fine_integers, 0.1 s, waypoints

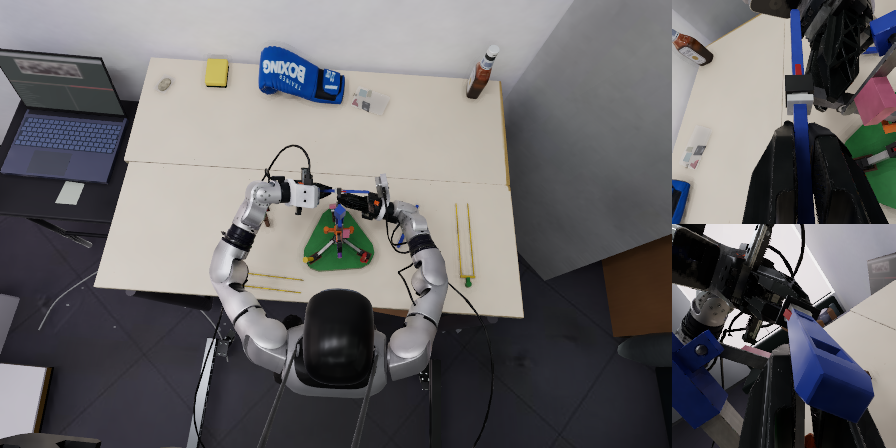R 368 10 195, 12 97 22, 83 3 -56, 8. L 379 47 213, 30 -84 -45, -85 -3 -52, 7. Camera -13 14 1079, 33 1 -94, 6 -100 1
36791,1005,19507,-12852,-5778,-9077,766,37920,4675,21290,14657,-19473,14332,699

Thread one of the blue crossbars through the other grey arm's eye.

36894,849,19485,-12893,-5720,-9153,0,38014,4022,21968,14575,-19351,14500,0
